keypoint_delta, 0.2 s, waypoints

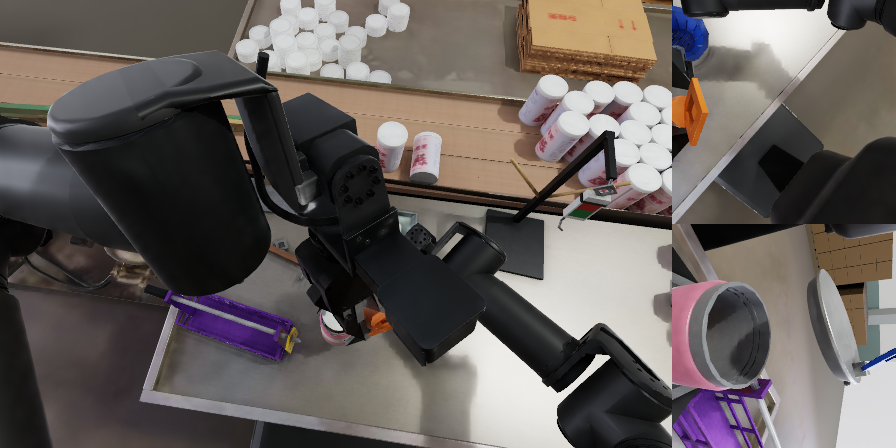R 1 674 119, -70 34 -63, -67 1 74, 63. L 34 395 79, 21 92 -33, -83 -1 -56, 18. Camera 785, 0 90 43, 100 0 0

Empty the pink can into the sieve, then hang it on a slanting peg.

R500500500472500530528500470 L485494535522500515491499497
